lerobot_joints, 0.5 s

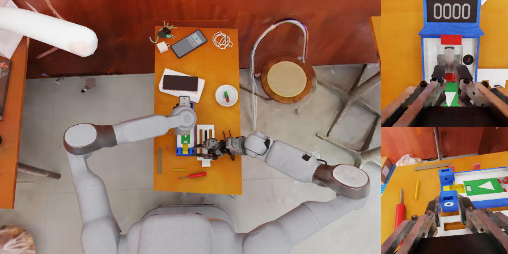R joints 24 27 -92 108 54 5 -29, 361 -44 48, 3 81 -58, 100 -3 1, 28. L joints -23 -72 72 -90 -152 15 -71, 505 -11 27, 25 -1 -97, -4 -100 0, 14. Camera 118 -30 1391, 25 0 -97, -1 -100 0
{"right_j1.pos": 23.9, "right_j2.pos": 26.8, "right_j3.pos": -91.5, "right_j4.pos": 107.7, "right_j5.pos": 53.5, "right_j6.pos": 4.8, "right_j7.pos": -29.0, "right_grip.pos": 32, "left_j1.pos": -23.5, "left_j2.pos": -72.4, "left_j3.pos": 72.2, "left_j4.pos": -90.3, "left_j5.pos": -151.7, "left_j6.pos": 15.3, "left_j7.pos": -70.8, "left_grip.pos": 16}

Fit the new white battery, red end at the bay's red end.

{"right_j1.pos": 23.9, "right_j2.pos": 26.8, "right_j3.pos": -91.6, "right_j4.pos": 107.6, "right_j5.pos": 53.5, "right_j6.pos": 4.7, "right_j7.pos": -29.1, "right_grip.pos": 0, "left_j1.pos": -22.3, "left_j2.pos": -71.4, "left_j3.pos": 75.0, "left_j4.pos": -96.8, "left_j5.pos": -141.8, "left_j6.pos": 5.6, "left_j7.pos": -70.3, "left_grip.pos": 0}
